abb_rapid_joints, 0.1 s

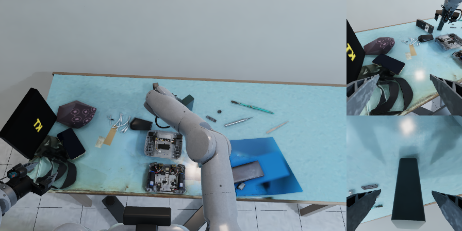R joints 7 -94 -46 -45 6 10 66, 610 -105 64, 39 -43 -81, 73 68 0, 82. L joints -1 53 5 -128 -62 26 -45, 256 391 197, 72 -34 -60, -42 -91 1, 83. Camera -42 -47 1185, 48 -1 -88, 3 -100 2
T_ROB_R: MoveAbsJ [6.5,-94.5,-45.9,-45.2,6.0,9.9,65.9], vmax, fine, tool0;
T_ROB_R: g_MoveTo 82.1;
T_ROB_L: MoveAbsJ [-1.4,52.7,5.1,-127.5,-61.9,25.6,-45.3], vmax, fine, tool0;
T_ROB_L: g_MoveTo 82.6;

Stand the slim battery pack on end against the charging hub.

T_ROB_R: MoveAbsJ [12.0,-93.8,-44.2,-51.7,7.2,12.6,68.8], vmax, fine, tool0;
T_ROB_R: g_MoveTo 82.3;
T_ROB_L: MoveAbsJ [0.9,42.7,1.6,-125.0,-59.6,28.8,-48.6], vmax, fine, tool0;
